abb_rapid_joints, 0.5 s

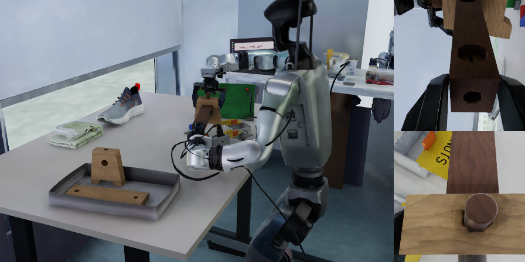R joints -89 -50 77 29 51 2 79, 304 -34 141, -23 68 -69, 95 32 0, 76. L joints -15 40 6 18 78 -73 39, 265 109 110, 46 -87 15, 5 -15 -99, 28. Camera -339 1240 549, 45 -83 -33, -88 -47 0
T_ROB_R: MoveAbsJ [-89.2,-50.2,76.6,29.0,51.3,2.2,79.1], vmax, fine, tool0;
T_ROB_R: g_MoveTo 76.3;
T_ROB_L: MoveAbsJ [-15.3,39.9,5.5,18.4,78.3,-72.9,39.4], vmax, fine, tool0;
T_ROB_L: g_MoveTo 28.1;

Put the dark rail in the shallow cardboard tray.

T_ROB_R: g_MoveTo 36.0;
T_ROB_L: MoveAbsJ [-13.5,47.9,4.3,16.1,68.2,-72.7,33.3], vmax, fine, tool0;
T_ROB_L: g_MoveTo 0.0;
